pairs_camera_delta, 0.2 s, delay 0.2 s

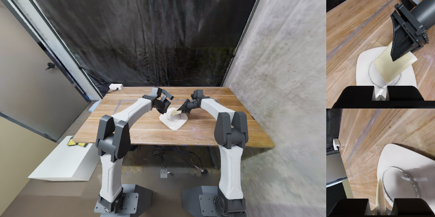R 115 22 732, -65 16 74, 55 77 32, 8. L 18 28 701, 58 16 80, 59 60 -54, 0. Camera 650, -2 -69 -72

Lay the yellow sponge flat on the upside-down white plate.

R: position x=-8 y=+15 z=+22 rotation rx=+2.0 ry=-0.7 rz=-0.2 grip=+1 | L: position x=-3 y=+4 z=+1 rotation rx=-1.1 ry=-0.3 rz=+0.3
